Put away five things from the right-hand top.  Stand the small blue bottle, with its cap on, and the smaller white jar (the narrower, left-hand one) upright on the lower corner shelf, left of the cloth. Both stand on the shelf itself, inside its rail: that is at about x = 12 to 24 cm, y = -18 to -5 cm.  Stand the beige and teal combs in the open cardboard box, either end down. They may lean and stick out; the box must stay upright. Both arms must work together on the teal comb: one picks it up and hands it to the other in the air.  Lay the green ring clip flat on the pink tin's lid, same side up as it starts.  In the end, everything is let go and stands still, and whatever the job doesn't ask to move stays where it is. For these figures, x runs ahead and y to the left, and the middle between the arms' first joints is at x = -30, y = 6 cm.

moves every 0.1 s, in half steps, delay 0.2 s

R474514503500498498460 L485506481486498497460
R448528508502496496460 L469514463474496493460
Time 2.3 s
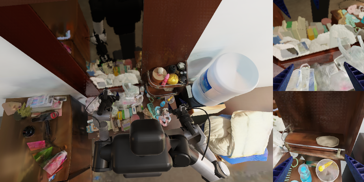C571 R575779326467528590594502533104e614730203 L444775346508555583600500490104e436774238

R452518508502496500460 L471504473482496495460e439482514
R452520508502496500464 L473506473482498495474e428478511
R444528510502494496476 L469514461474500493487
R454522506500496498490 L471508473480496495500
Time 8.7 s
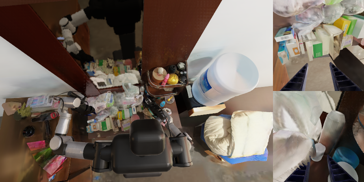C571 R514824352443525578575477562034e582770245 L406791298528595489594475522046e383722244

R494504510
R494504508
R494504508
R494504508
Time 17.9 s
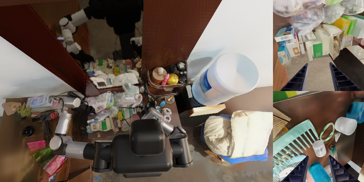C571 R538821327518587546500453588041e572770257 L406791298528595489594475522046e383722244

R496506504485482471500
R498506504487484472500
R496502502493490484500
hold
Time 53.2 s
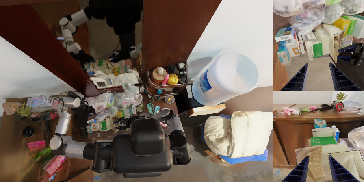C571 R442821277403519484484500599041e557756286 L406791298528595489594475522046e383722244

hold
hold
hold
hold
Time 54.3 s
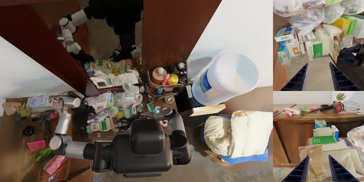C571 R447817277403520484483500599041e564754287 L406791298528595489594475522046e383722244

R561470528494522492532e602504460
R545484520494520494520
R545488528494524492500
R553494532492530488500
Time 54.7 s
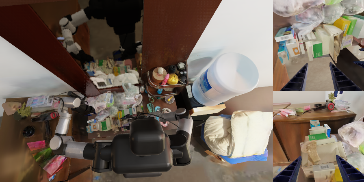C571 R460810282403524493494502600071e583751284 L406791298528595489594475522046e383722244

R563498538492534488500
R561494538492534488500
R563498538492534488500
R563494540494534488500
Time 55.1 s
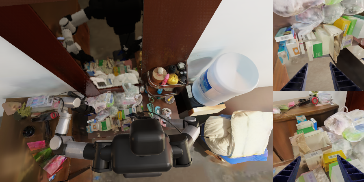C571 R472810289406533512515506599073e596755268 L406791298528595489594475522046e383722244

R565498538493534486500
R563496540492534488500
R561496538492534488500
R563498538492534488500e485516419
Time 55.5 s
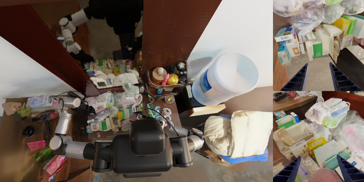C571 R485810297416544532539508592073e601759247 L406791298528595489594475522046e383722244

R563496538494534488500e479514427
R565498538495534486500
R563498536493534486500
R563496536492534488500
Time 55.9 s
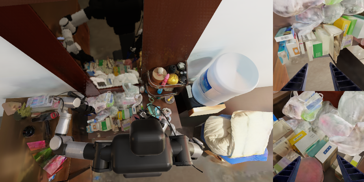C571 R498810305431553549561507579073e598762233 L406791298528595489594475522046e383722244

R563502538494532488500
R563508538494530488500
R541506523496520492500
R537514523496516492500
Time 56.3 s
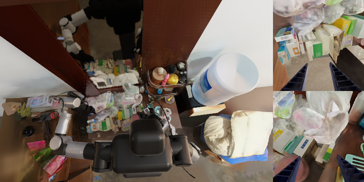C571 R511811312450562560579504561073e592765226 L406791298528595489594475522046e383722244

R547526530494520492500
R551528534496522490500
R529514519498512494500
R519514515498508498500
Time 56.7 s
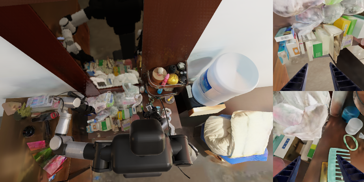C571 R520815318463567564587501549073e589767225 L406791298528595489594475522046e383722244

R523518517498508496500
R525518517500508496500
R519514515500508496500
R518514511498506496500
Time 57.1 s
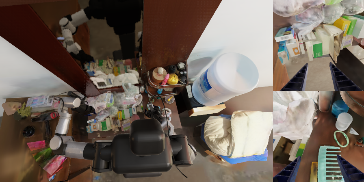C571 R526819321470569566590499543073e586768226 L406791298528595489594475522046e383722244

R512510508
R512506508500504498500
R512506508
R510508506500504500500
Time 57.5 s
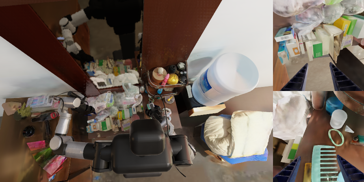C571 R528821323473570566592497540073e585768226 L406791298528595489594475522046e383722244

R512508506498504498500
R508506506
R504500506
hold
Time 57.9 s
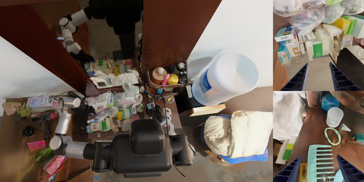C571 R530823324476571566593497538073e585769226 L406791298528595489594475522046e383722244

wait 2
R502504502500502500500
R502510500
R502510498500502502500
R502512494
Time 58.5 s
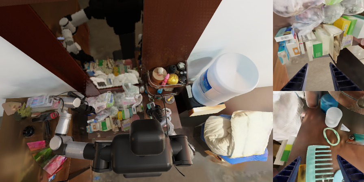C571 R531824325476571567593496537073e585769227 L406791298528595489594475522046e383722244

R502514494500502502500
R504512496
R502512496
R502512498
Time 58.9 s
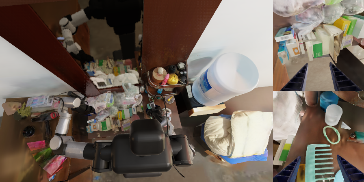C571 R531825324476570567593498536073e584769226 L406791298528595489594475522046e383722244

R502512498498502500500
R500512498
R500514498
R500512500
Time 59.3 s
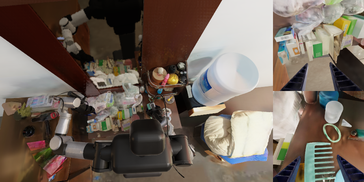C571 R531828324476570567594498535073e584769225 L406791298528595489594475522046e383722244

R500510498
R500508498
R498508498
R498510498
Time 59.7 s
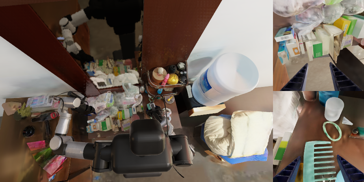C571 R531830324476571567594498535073e583769225 L406791298528595489594475522046e383722244

R500510498
R500510498
R500508498
R500500500
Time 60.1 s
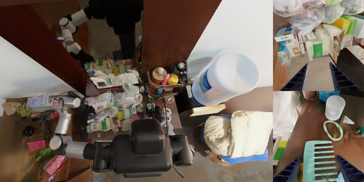C571 R531831324476570567594498535073e583769225 L406791298528595489594475522046e383722244

R500500500500500500500
hold
hold
hold
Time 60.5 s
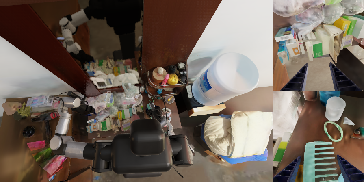C571 R531831325476570567594498535073e583769225 L406791298528595489594475522046e383722244

hold
R502500498500500500467
R500500500500500500467
R500500500500500500480
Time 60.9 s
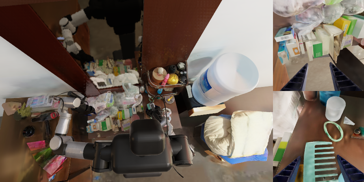C571 R531831324476570567594498535067e583769225 L406791298528595489594475522046e383722244

R500500500500500500481
R500500500500500500481
R500500500500500500481
R500480500
R498462498
R492434498
R490418492
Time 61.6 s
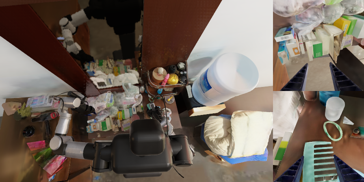C571 R531829324476570567594498535060e583769225 L406791298528595489594475522046e383722244

R492444498
R496480502
hold
hold
